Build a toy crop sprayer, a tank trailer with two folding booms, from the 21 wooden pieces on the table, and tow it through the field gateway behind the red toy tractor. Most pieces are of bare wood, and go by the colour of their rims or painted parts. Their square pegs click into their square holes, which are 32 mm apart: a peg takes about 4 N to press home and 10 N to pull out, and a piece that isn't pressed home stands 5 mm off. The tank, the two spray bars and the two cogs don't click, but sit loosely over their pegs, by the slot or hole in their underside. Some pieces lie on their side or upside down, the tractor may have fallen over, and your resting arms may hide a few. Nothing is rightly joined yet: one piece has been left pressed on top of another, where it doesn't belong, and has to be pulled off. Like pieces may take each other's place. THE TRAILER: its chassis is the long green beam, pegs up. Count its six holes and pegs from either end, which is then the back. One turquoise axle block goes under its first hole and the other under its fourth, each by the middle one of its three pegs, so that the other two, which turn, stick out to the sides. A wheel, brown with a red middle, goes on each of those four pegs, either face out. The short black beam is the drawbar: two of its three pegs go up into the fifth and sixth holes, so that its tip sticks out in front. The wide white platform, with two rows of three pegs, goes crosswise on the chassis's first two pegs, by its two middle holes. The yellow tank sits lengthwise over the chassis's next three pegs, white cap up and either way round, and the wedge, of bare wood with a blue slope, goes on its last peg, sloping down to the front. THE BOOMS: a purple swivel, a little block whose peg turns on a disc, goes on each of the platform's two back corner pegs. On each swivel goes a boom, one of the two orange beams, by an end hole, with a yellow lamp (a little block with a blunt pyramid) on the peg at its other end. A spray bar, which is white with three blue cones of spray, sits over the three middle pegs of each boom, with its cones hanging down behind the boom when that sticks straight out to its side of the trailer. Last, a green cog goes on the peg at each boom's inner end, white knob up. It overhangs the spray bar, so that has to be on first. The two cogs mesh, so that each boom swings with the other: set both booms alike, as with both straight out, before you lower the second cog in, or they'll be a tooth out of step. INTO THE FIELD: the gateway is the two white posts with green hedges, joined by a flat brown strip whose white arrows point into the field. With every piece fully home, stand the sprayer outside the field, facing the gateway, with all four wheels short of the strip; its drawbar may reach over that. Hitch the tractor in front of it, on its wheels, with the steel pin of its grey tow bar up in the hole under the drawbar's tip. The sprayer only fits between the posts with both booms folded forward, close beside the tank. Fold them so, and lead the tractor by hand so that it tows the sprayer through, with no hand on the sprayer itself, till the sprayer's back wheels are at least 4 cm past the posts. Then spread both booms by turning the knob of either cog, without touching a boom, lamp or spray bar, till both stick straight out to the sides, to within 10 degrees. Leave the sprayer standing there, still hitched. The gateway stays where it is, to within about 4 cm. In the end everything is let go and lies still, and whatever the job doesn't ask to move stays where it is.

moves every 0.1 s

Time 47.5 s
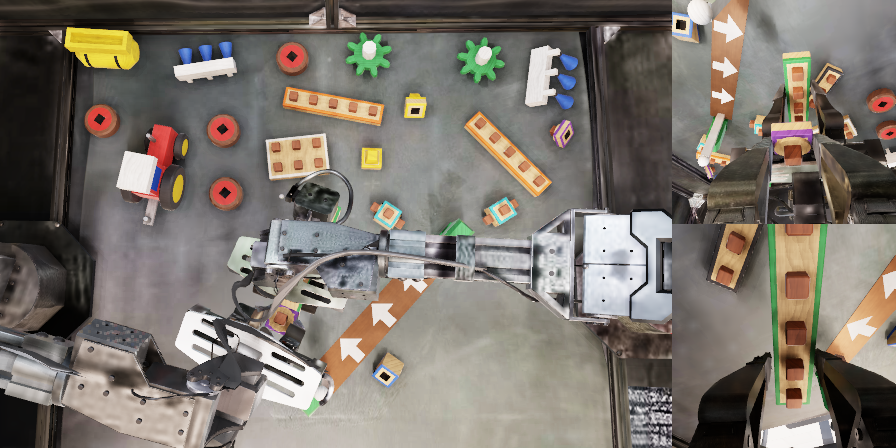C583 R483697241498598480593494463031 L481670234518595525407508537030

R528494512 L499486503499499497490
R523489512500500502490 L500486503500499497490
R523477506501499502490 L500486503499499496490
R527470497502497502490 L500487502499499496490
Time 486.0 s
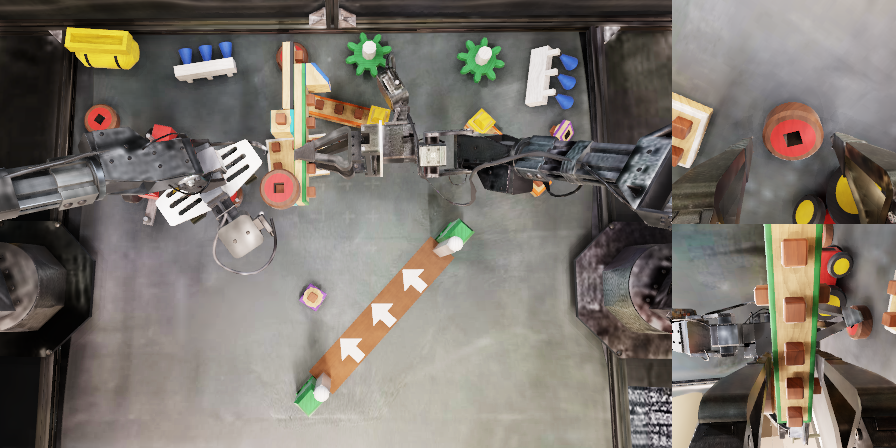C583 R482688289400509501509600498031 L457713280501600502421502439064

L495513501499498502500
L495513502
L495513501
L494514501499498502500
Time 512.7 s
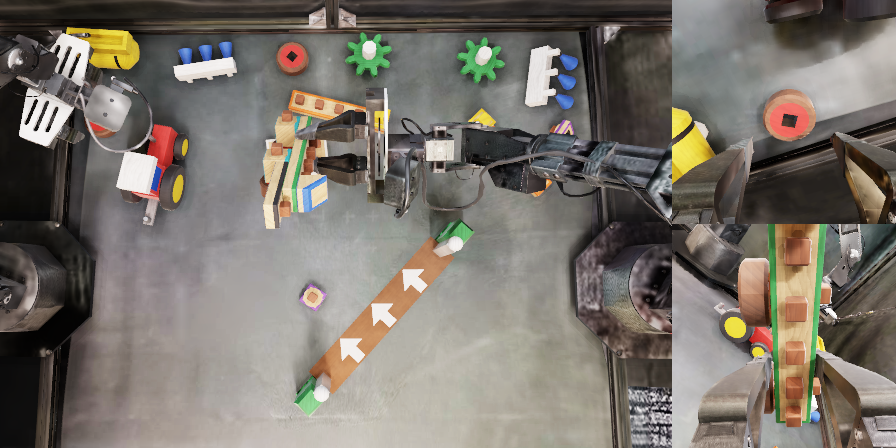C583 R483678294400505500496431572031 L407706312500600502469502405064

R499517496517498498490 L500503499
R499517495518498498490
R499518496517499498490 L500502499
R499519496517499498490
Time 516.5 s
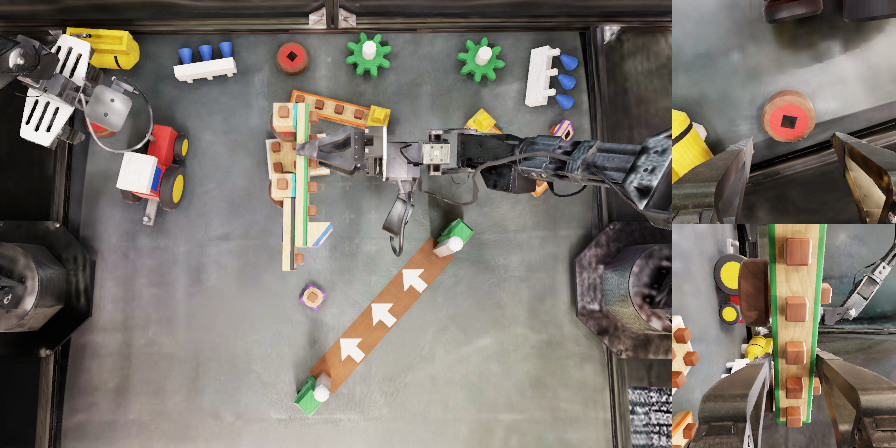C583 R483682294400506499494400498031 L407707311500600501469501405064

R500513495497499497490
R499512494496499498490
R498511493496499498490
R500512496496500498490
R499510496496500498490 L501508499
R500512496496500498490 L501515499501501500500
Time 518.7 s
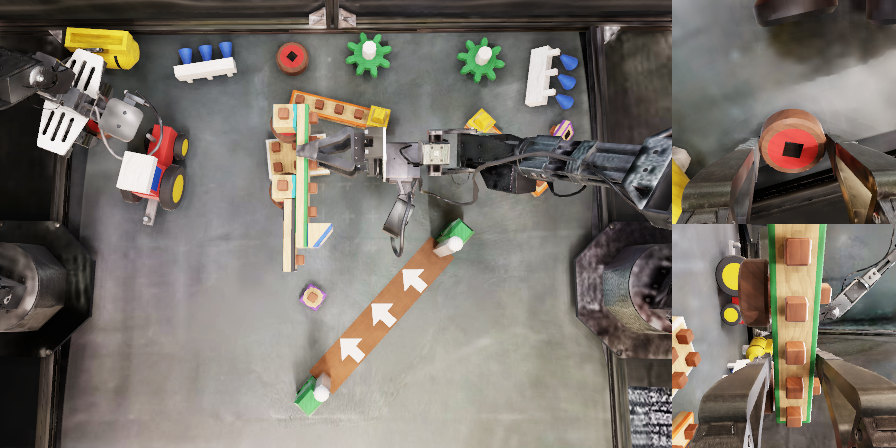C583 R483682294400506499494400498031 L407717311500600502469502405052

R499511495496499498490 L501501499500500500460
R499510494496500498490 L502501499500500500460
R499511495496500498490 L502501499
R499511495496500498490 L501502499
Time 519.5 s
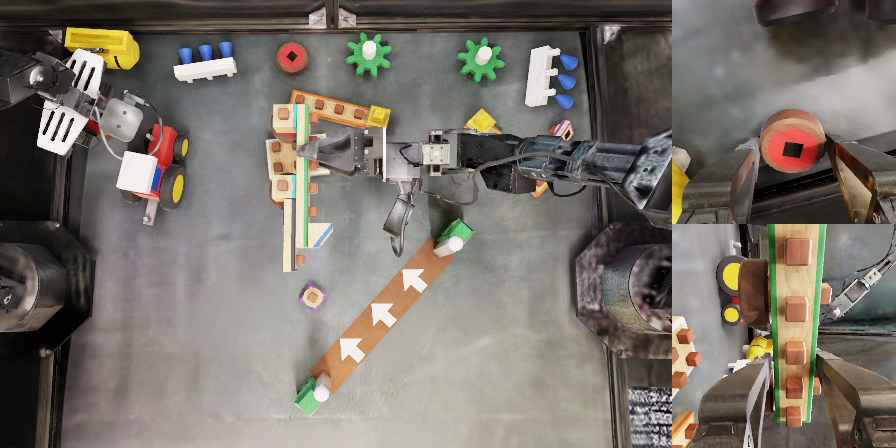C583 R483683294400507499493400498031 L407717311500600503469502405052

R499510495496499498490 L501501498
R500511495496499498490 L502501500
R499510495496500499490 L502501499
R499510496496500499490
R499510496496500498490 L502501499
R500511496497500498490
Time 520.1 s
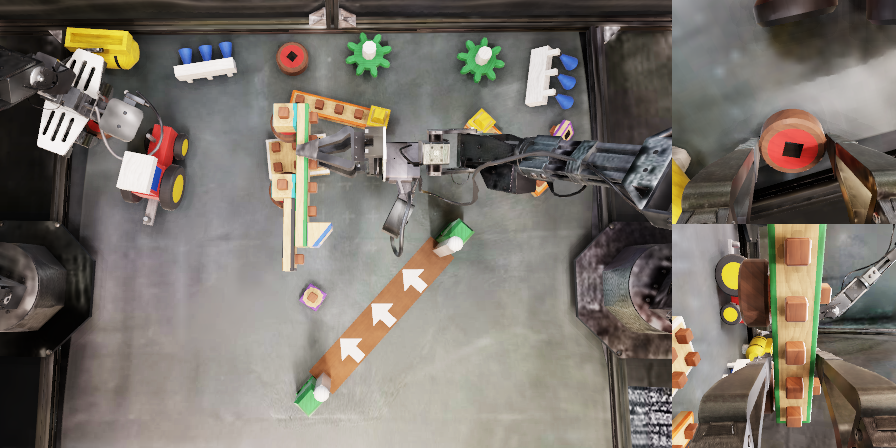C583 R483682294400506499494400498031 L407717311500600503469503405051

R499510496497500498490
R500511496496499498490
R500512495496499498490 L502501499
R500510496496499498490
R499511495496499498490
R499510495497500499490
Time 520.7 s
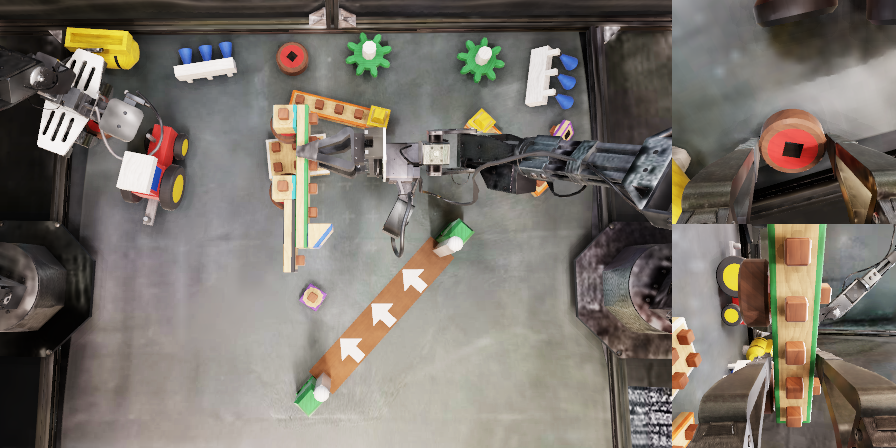C583 R483682294400506499494400498031 L407717311500600503469503405051

R499511497496500498490
R500511496496500498490 L501502499
R499510496496500498490 L502501499
R499511495496499498490
R499512495496499498490 L503484501
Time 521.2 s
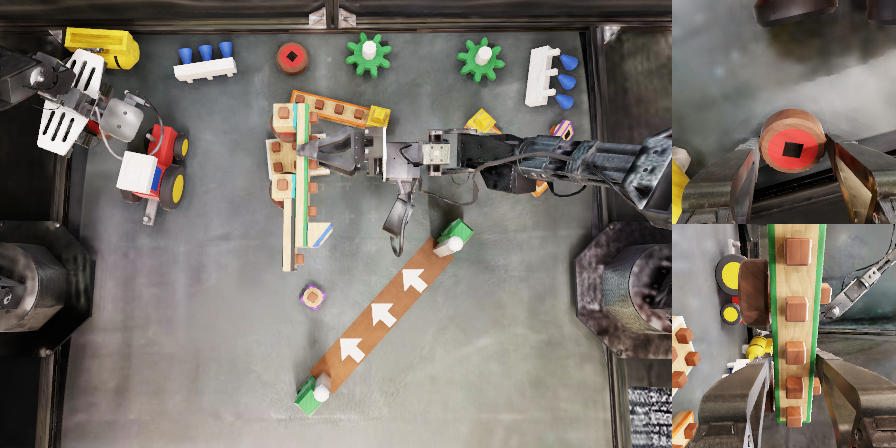C583 R483682294400506499494400498031 L407717311500600502469502405051

R500511496496500498490 L504467503
R499512496496500498490 L517453507502497499490
R499511495496499498490 L528447509503494499490
R500512494496499498490 L536456506503495499490
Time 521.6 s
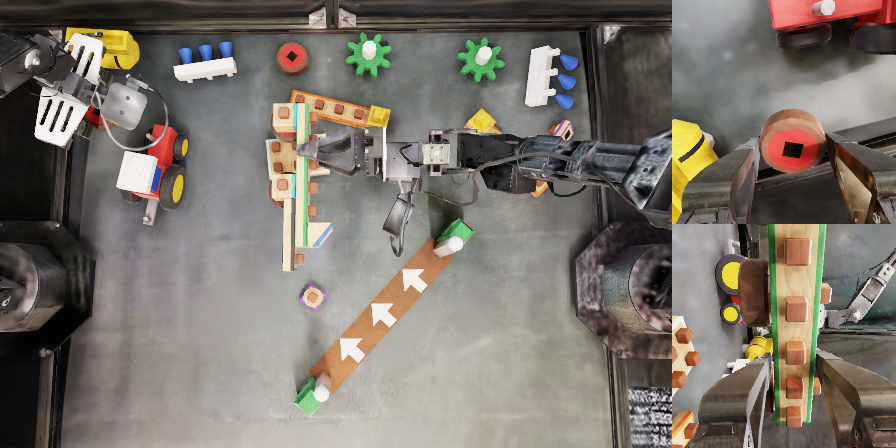C583 R483682294400506499494400498031 L413704311499600501473501404051

R499511495496499498490 L538467503502495499490
R499511495496499498490 L536474503502495499490
R499510496496500498490 L535477503502495499490
R499511495496500498490 L537478500502495499490
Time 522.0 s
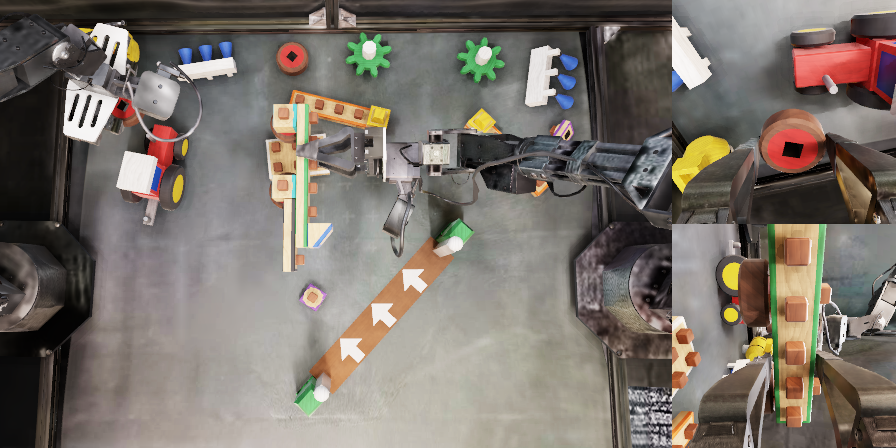C583 R483682294400506499494400498031 L426697311499600502480502402051

R499510496496500498490 L537479498502495498490
R500511496496500498490 L537478495502495498490
R500511496496499498490 L537477495502494498490
R500511495496499498490 L536478493502495498490
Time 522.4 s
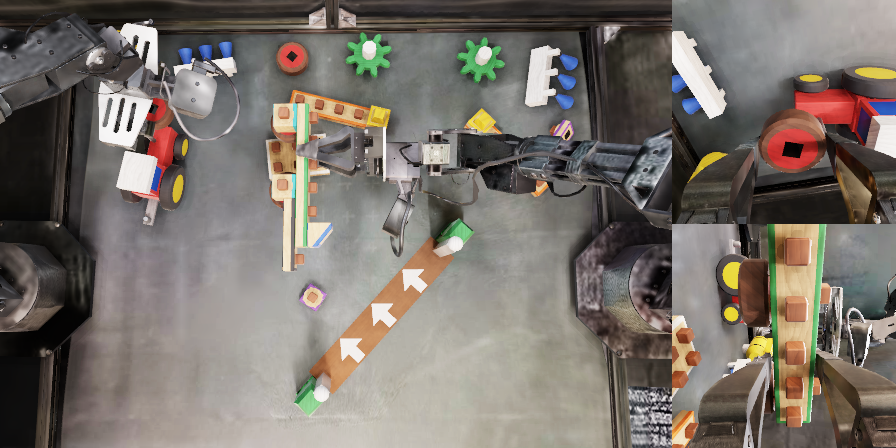C583 R483683294400507499493400498031 L438691308500600502487502401051

R500510495496499498490 L537478490502495498490
R499510495496499499490 L536478488502495498490
R499511494496499498490 L535478488502495498490
R499510495496500499490 L534478486502495498490
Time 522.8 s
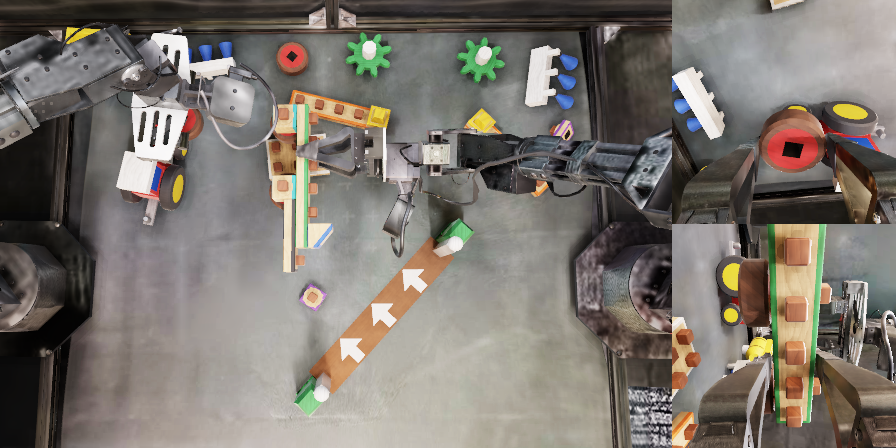C583 R483682294400506498494400498031 L449687303500600503493503400051

R500510496496500498490 L532477484502495498490
R500511496496500498490 L531478483502495498490
R500510496496500498490 L531476482502495497490
R499511495496499498490 L530477480501495497490
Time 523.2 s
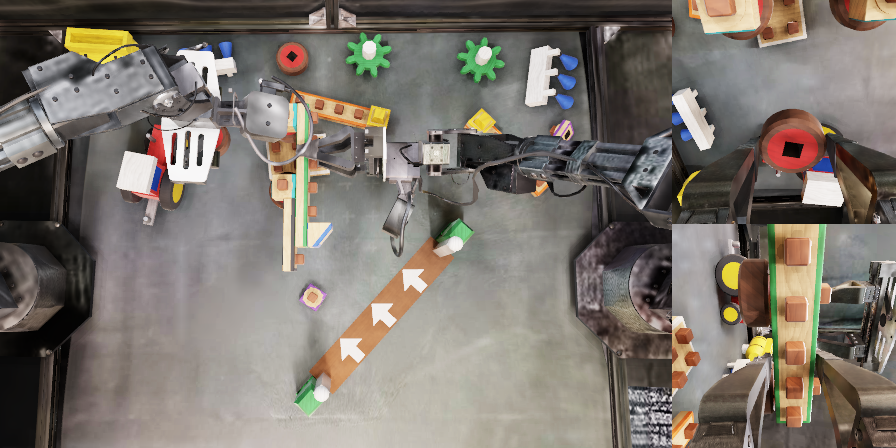C583 R483682294400506499494400498031 L459682295500600503500503400051

R500511496496499498490 L529477479501495497490
R500512495496500498490 L528478479502496497490
R499510497496500498490 L523479480502496497490
R499511496496500498490 L520480483501497497490
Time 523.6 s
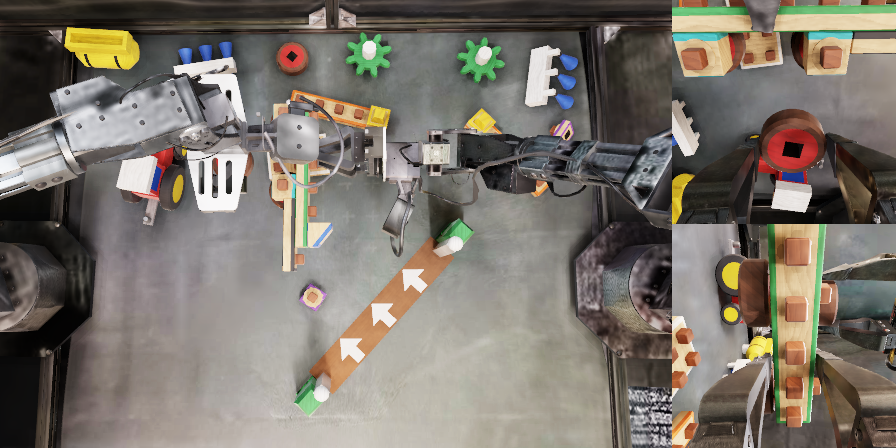C583 R483682294400506499494400498031 L469676286500600503506503400051

R500511496496500498490 L517482487501497497490
R499511495496499498490 L514485492502497497490
R500512496496499498490 L510490494501497497490
R500512495496499498490 L508493496501498498490
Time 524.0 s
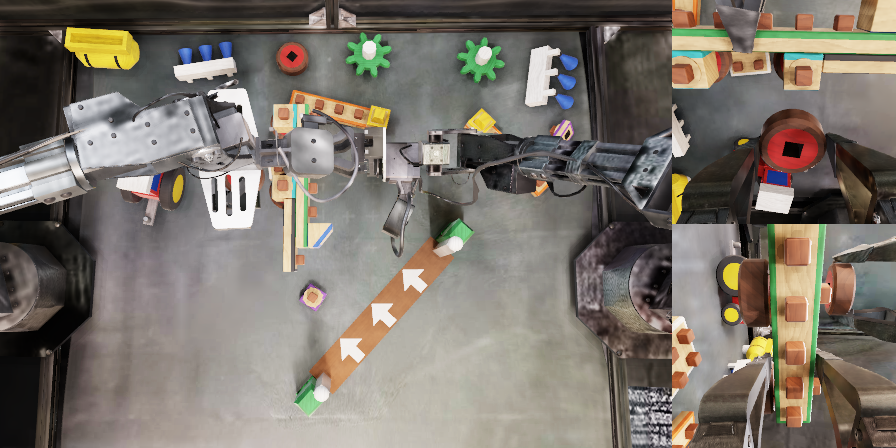C583 R483683294400507499494400498031 L472675281500600503509503400051

R499510495496500498490 L507495497
R499510495496500498490 L507495498501499498490
R499511496496500498490 L506495497501499497490
R499510495496499498490 L507495498501498497490
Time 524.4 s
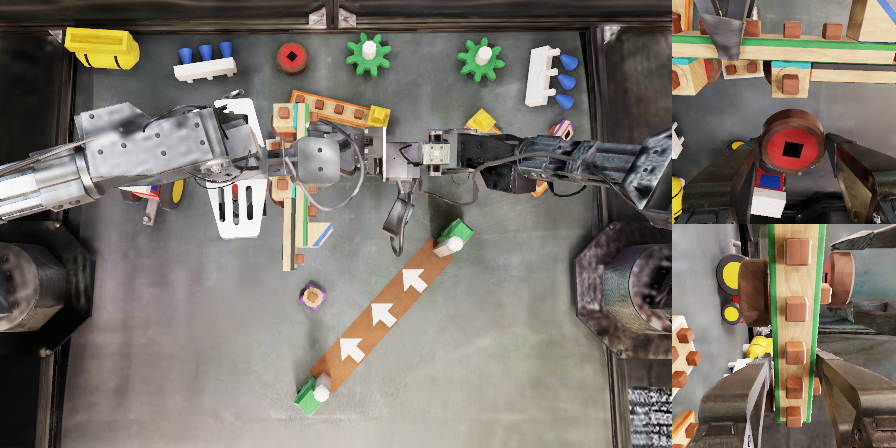C583 R483683294400507499493400498031 L473676279500600503510503401051

R499510495496499498490 L506496499501499498490
R499510495497499498490 L504495500
R499510496496500498490 L503495502
R500511495496499498490 L503493504501499497490
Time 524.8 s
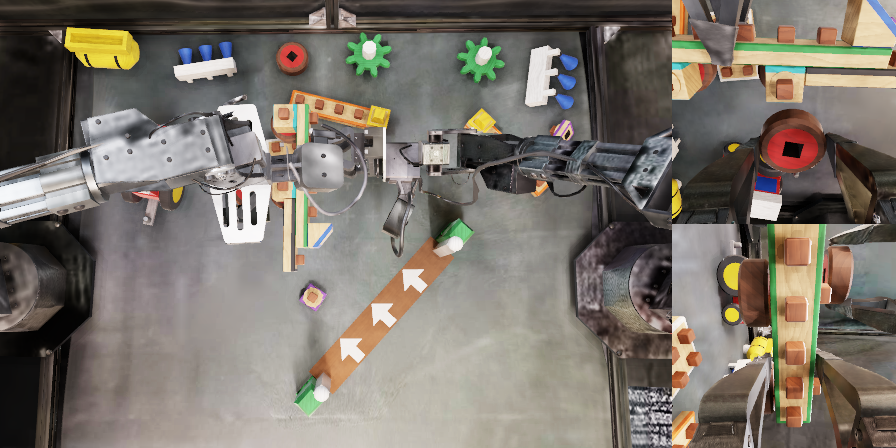C583 R483683294400507499493400498031 L474677278500600503510503401051

R499510495496499499490 L503492504502499497490
R499509496497500499490 L502493504
R499510495496500499490 L502492504
R499510495496499498490 L501493504
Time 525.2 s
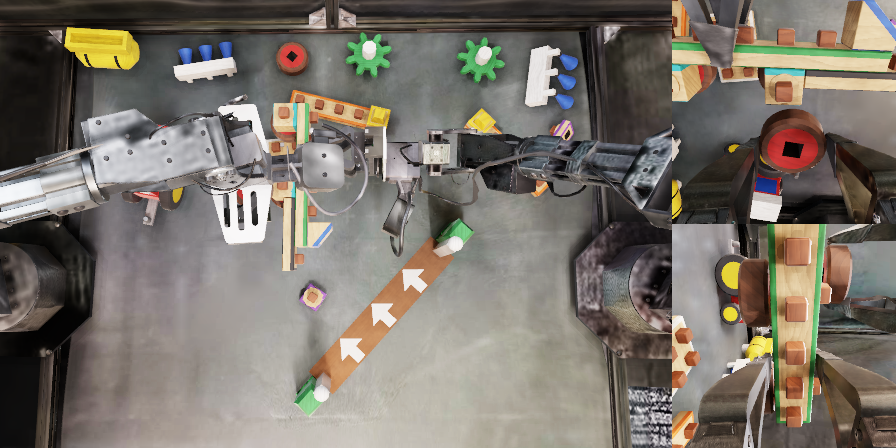C583 R483682294400506499494400498031 L475677278500600504511504401051

R500512494496499498490 L501493504
R499511495496499498490 L502492502
R499511495496499498490 L502493502
R499511495496500498490 L501493503
R499511496496500498490 L501493503
R499511495496499498490 L501493502
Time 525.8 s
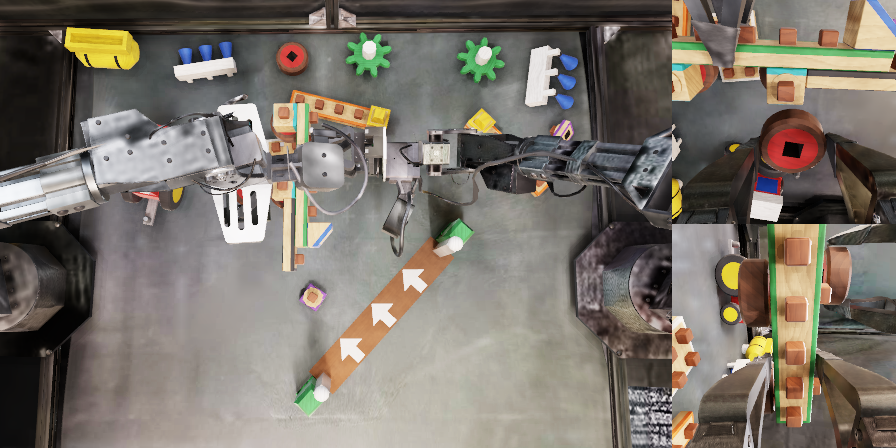C583 R483682294400506499494400498031 L475677278500600504511504401051

R500511496496499498490 L501493502
R500511495496499498490 L502494502
R499511495496500498490 L502493502
R499511496496500498490 L502492502
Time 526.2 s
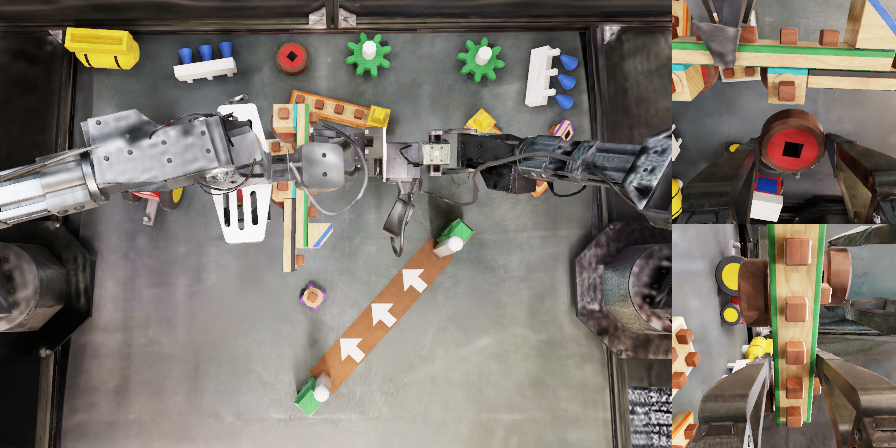C583 R483682294400506499494400498031 L475677278500600504511504401051

R499510496496500498490 L501493502
R500511496496500498490 L502493502
R500512497496500498490 L501494503
R500511495496499498490 L501493503
R499511496496499498490 L501493503
R499510495496499498490 L501493502
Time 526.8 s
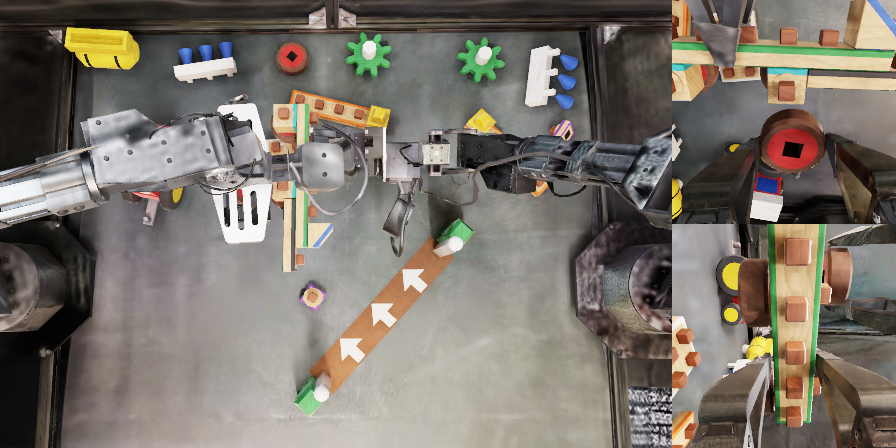C583 R483682294400506499494400498031 L475677278500600504511504401051

R499510495496500498490 L501493502
R499509496497500499490 L502493502
R500511496496500498490 L501493502
R500511495496499498490 L501493502
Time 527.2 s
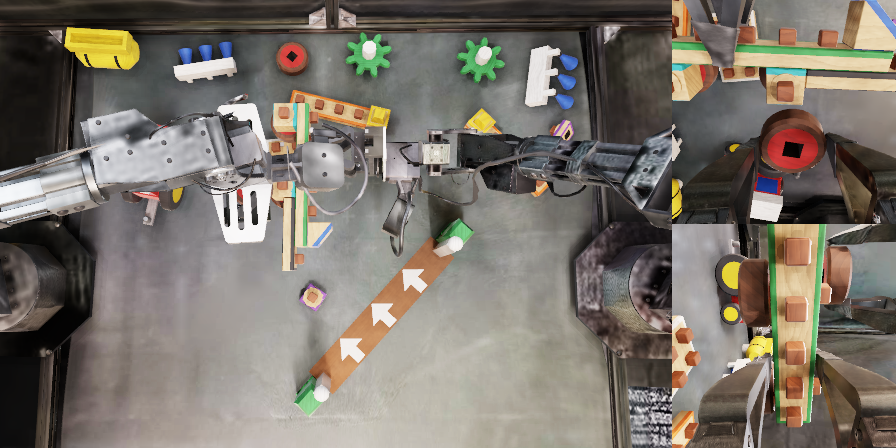C583 R483682294400506499494400499031 L475677278500600504511504401051

R499511495497499498490 L501494502
R499511495497499498490 L509491503500496496490
R499510495496499498490 L514491503500492496490
R499510495496499498490 L513491503500493496490
R500511496496500498490 L513494503500494497490
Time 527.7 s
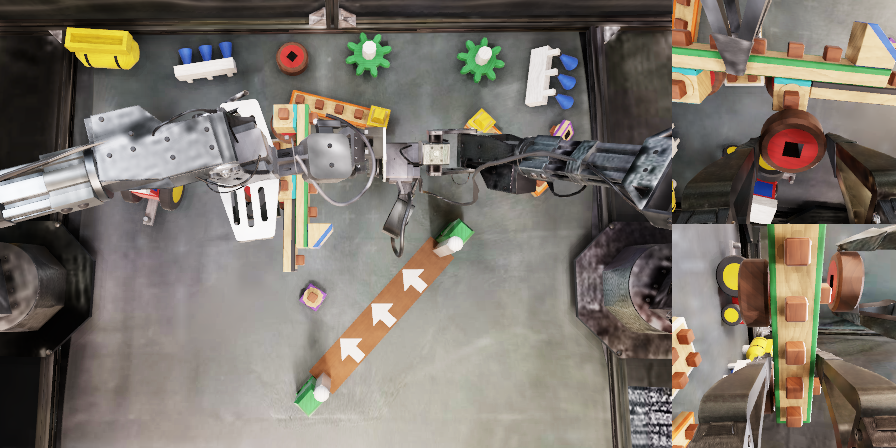C583 R483683294400506499494400498031 L477675279502600504517504402051

R499510496496500498490 L513495503500494497490
R499511496496500498490 L513495503500493497490
R500510496496500498490 L511495502500495498490
R499511495497499498490 L511495501500496498490
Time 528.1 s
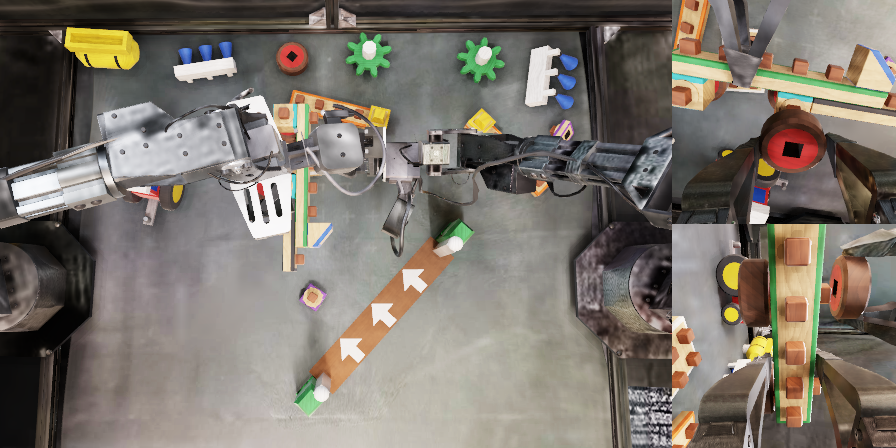C583 R483683294400507499494400499031 L481675280504600504525503403051

R500511495496499498490 L511496501500495498490
R500511496496500498490 L512497502500495497490
R499511495496500498490 L509497501500496498490
R499511494497499498490 L507496502500498498490
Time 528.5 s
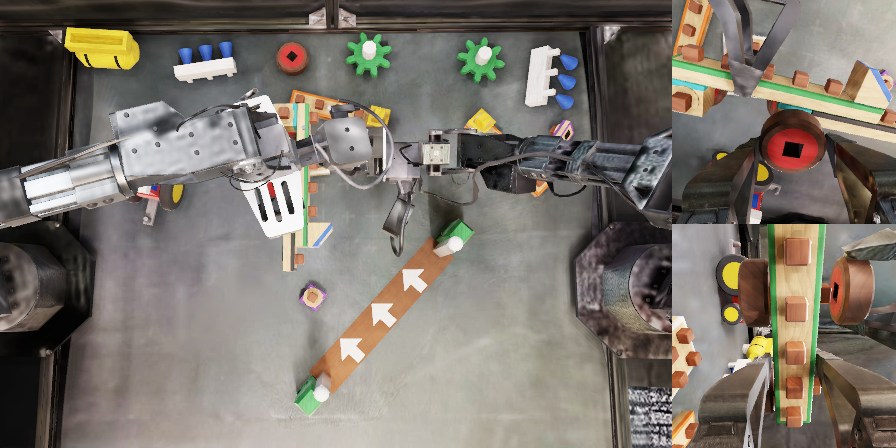C583 R483683294400506499494400499031 L483675280504600504531503405051

R499510496497499498490 L505495501
R500511496496499498490 L503495501
R499510495496499498490 L503495501
R499510495496500498490 L503495502
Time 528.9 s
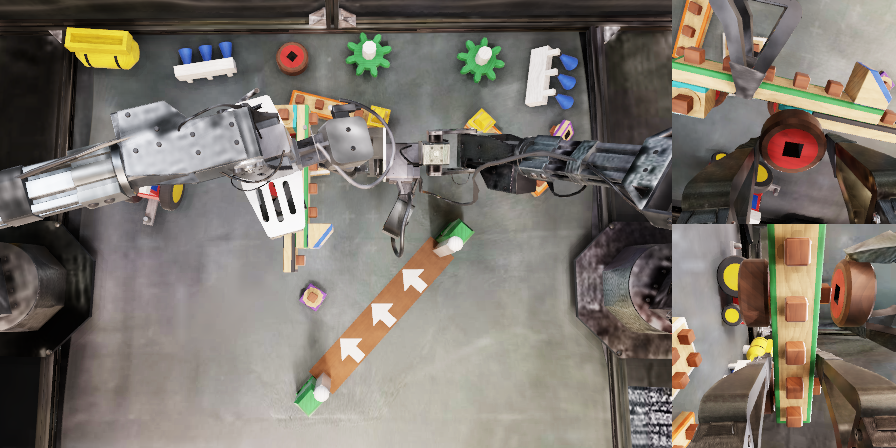C583 R483683294400507499493400498031 L483675280504600504531503405051

R499510495496500499490 L503496501
R499510496496500499490 L502496502
R500511495496499498490 L503495501
R500511495497499498490 L504495500
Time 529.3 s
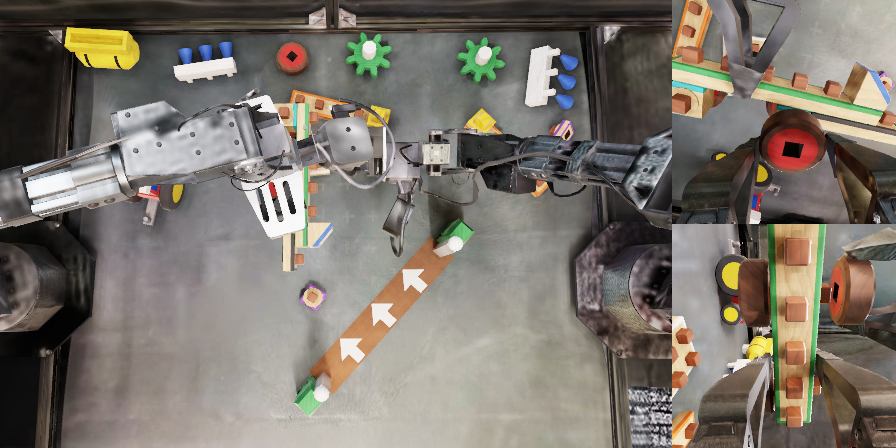C583 R483682294400506499494400499031 L483675280504600504531503405051

R500512495496499498490 L502495502
R499512495496500498490 L503495501
R499510495497499498490 L503495501
R499512494496499498490 L503495501
R500511496496500498490 L503495501
R499510495497499498490 L503495501
R500512496496500498490 L502496502
R499511494496499498490 L503495502
R499511495496499498490 L502496501
R499511496497500498490 L502496500
R500512496496500498490 L502496501
R499511496496500498490 L503496501
R499511494497499498490 L503495501
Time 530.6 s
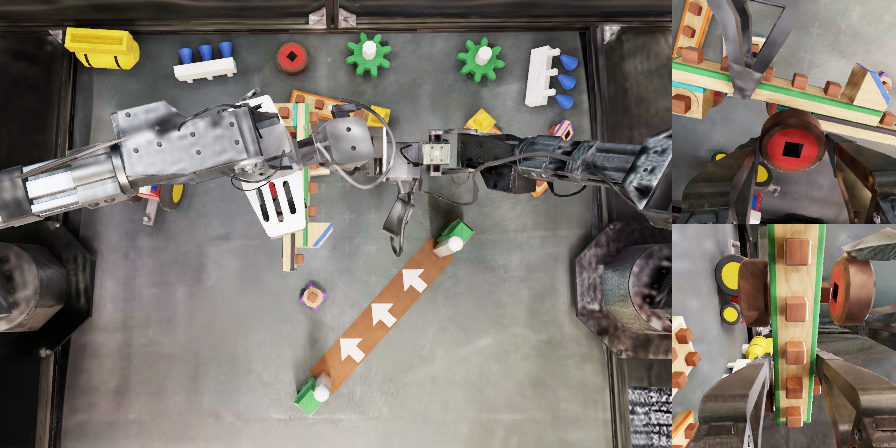C583 R483682294400506499494400499031 L483675280505600504531503405051

R499511495497499498490 L503497500
R500511496497499498490 L503495501
R499511495496499498490 L503496501
R499510495497499498490 L503495501
R499511495496499498490 L503496501
R499511497496500498490 L502496502
R499511496496500498490 L502499501501502500490
R499510497496500498490 L501501500502505500490
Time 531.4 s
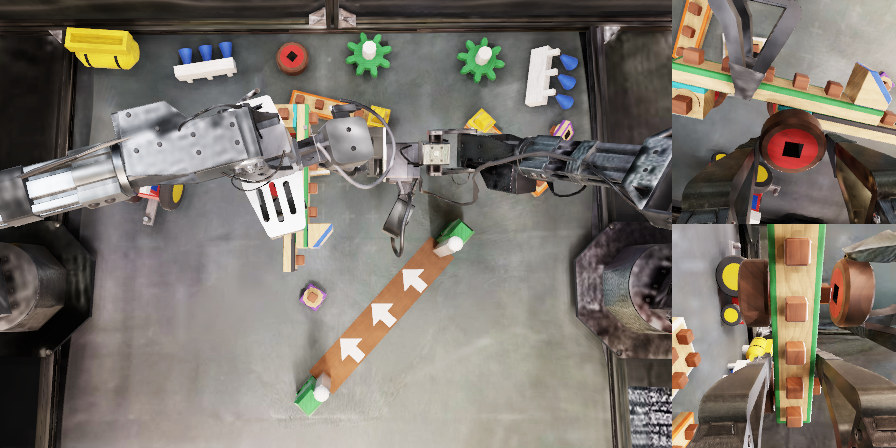C583 R483682294400506499494400498031 L484675280504600504530503405051

R499511496496500498490 L501501500502505500490
R499510496496500498490 L500502501501503500490
R499510496497500498490 L500504500
R499511495496499498490 L500503501
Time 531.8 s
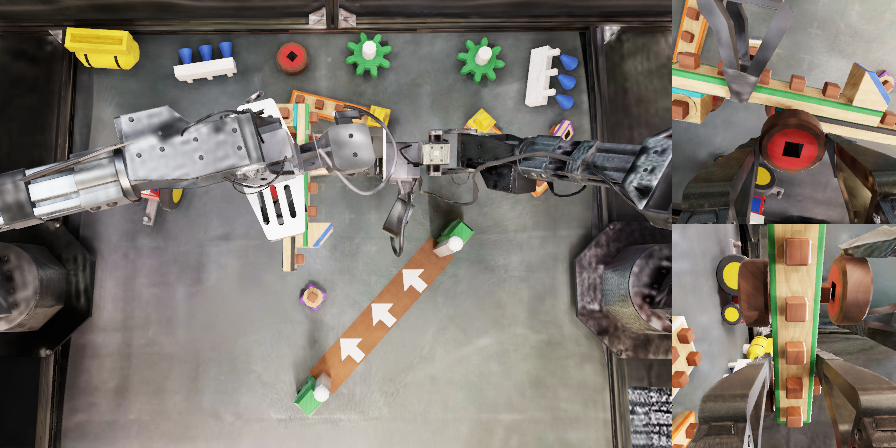C583 R483683294400507499493400499031 L484676280505600505528504404051

R500510496496500499490 L499505501
R499510496497500498490 L499503501
R499510495496499498490
R499509495496499499490
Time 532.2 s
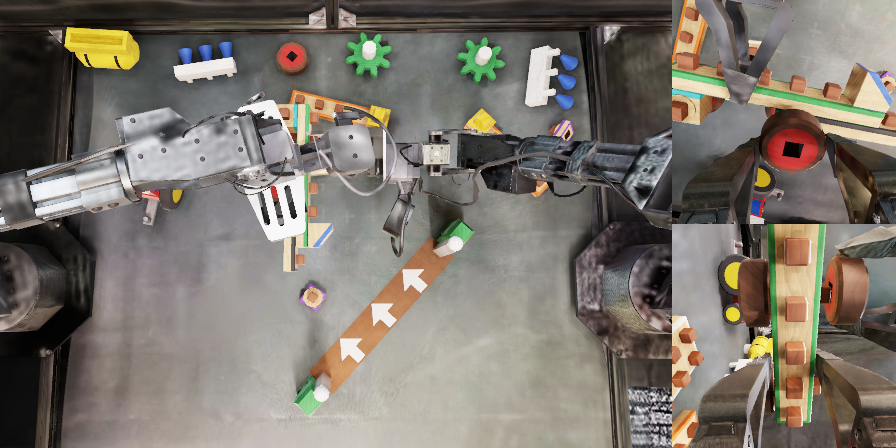C583 R483683294400507499493400498031 L484677280505600505527504404051

R499508496497499499490
R499509496497499499490
R499510496496500499490
R499510496496500499490
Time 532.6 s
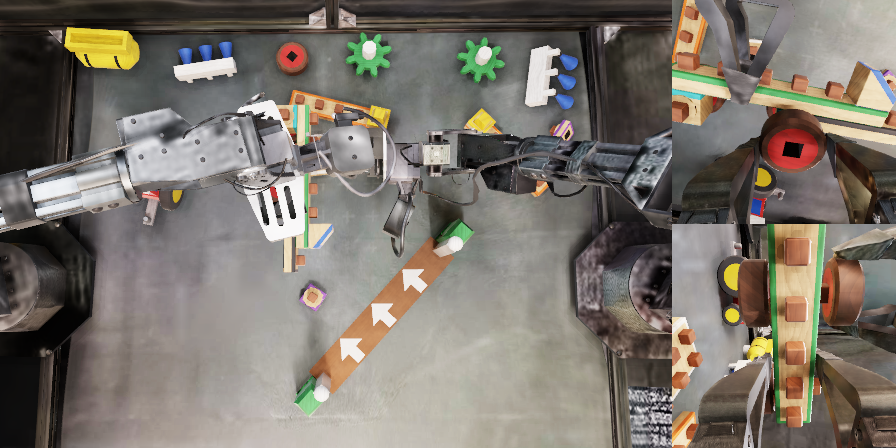C583 R483683294400507499493400498031 L484677280504600506527504404051

R499509496496500498490
R499511496496500498490
R499510496497500498490
R500511496496499498490
R500510497496500498490
R499510496496500498490
R499510496496500498490
R499510496496500498490
R499509496496500499490
R499510497496500499490
R499509496496500498490
R499510497497500498490
R499510497496500498490
R499509496497500499490
R500510496496500498490
R499510496496500498490
R499509497496500499490
R499509497496500499490
R500510496496500498490
R499510497496500498490
R499511495496499498490
R499510495497499498490
R499510496496500498490
R499510496496500498490
R499511495496499498490
R500511497496500498490
R499509496496499499490
R499510496496500498490
R499510496496500498490
R499510496496500498490
R499510496496500498490
R499509497496500499490
R499509496496499499490
R499509495496499498490 L500502501499501500490
R499510496496499498490 L500506503
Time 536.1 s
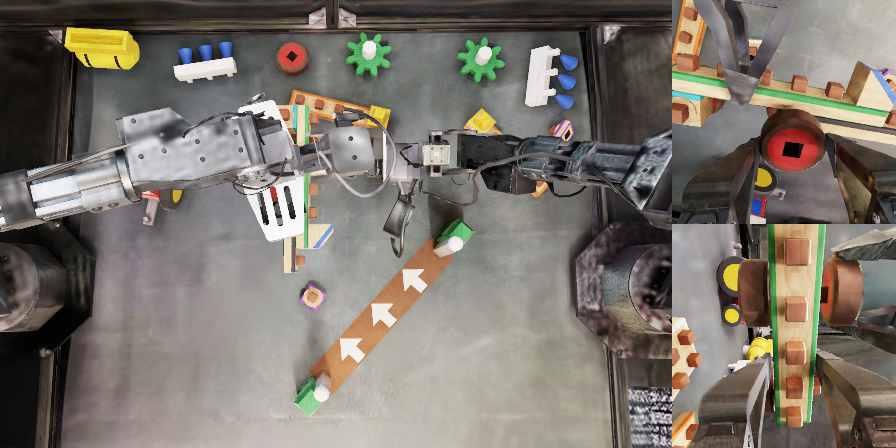C583 R483683293400507498493400498031 L484677280504600505526504404051

R499511497496500498490 L500504503
R499510497496500498490 L500506502
R499511496496500498490 L500505502
R499510497496500498490 L500504502
R498505496495500500490 L499506501499501501490
